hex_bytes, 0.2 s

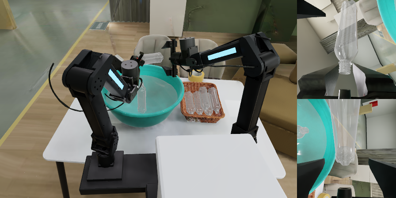R 78 467 918, -54 35 76, -5 -92 39, 85. L -54 442 845, 3 -7 100, -46 88 8, 26. Camera 847, 1 62 79, 100 -1 0

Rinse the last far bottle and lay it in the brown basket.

81D7FB93A800881807000800800800800800800FFF
